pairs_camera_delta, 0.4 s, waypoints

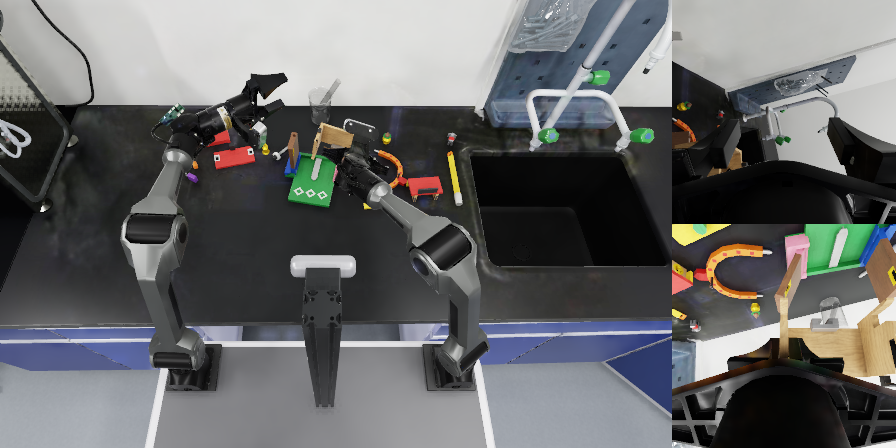R 51 -174 1055, 9 -33 94, -95 -30 -2, 8. L -128 -299 942, 82 -48 32, 19 -29 -94, 86. Camera 1038, 2 -50 -87

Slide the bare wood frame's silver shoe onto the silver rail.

R: position x=-74 y=+59 z=+76 rotation rx=-0.6 ry=+5.0 rz=-8.0 grip=-8 | L: position x=+0 y=+0 z=+0 rotation rx=+0.0 ry=-0.1 rz=+0.0
